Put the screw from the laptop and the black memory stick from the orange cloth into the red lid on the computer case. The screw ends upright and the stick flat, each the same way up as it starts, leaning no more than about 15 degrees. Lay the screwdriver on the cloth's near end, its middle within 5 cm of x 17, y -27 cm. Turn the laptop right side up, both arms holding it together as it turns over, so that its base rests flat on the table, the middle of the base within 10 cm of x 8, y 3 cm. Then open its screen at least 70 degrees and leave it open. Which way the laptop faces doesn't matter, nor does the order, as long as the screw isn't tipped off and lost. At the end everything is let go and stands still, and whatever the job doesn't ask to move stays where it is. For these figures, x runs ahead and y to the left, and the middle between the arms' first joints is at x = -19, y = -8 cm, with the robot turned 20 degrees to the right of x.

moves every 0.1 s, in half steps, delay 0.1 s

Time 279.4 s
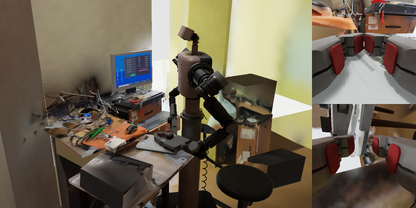C520 R535721692500546411500589546045e574663828 L502714688435506576576499565010e608662610

hold
hold
hold
L500502500
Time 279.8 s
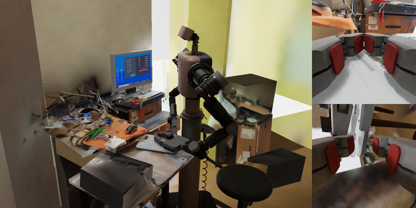C520 R535721692500546411500589546046e574663828 L502714688435506576576499565010e608662610

L498504500
L498506500
L500506500
L500504500
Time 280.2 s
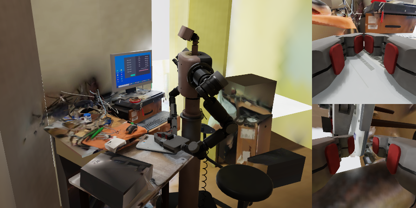C520 R535721692500546411500589546047e574663828 L502714688435506576576499565010e607662610

hold
L500502500
L500504500
L500504500
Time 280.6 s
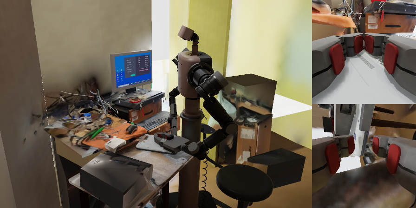C520 R535721692500546411500589546046e574663828 L502715688435506576576499565010e607663610

L500502500500500500509
L500502500500500500509
hold
hold
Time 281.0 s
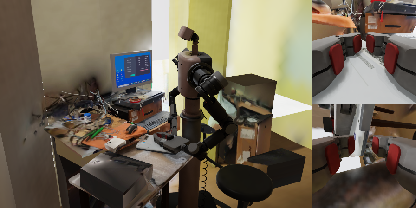C520 R535721692500546411500589546046e574663828 L502715688435506576576499565018e606663610

hold
hold
hold
hold
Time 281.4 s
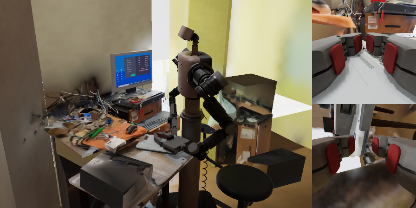C520 R535721692500546411500589546046e574663828 L502715688435506576576499565017e606663610

hold
hold
hold
hold
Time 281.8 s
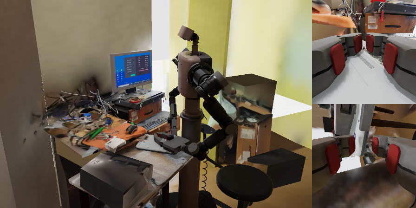C520 R535721692500546411500589546045e574663828 L502715688435506576576499565017e606663610

hold
hold
hold
hold
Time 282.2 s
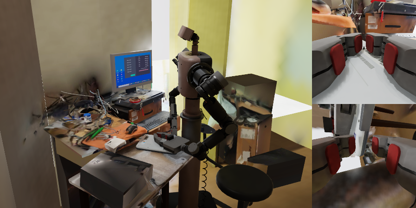C520 R535721692500546411500589546045e574663828 L502715688435506576576499565017e606663610

hold
hold
hold
hold
